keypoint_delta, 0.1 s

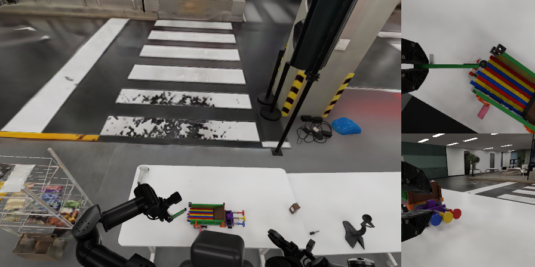R 450 1248 398, -58 30 76, 17 95 -24, 25. L -139 1219 469, 22 97 14, 54 0 -84, 6. Camera 1398, 2 72 69, 100 -3 0

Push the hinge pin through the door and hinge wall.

R510499500507515504513521497 L494496516498500499507500491
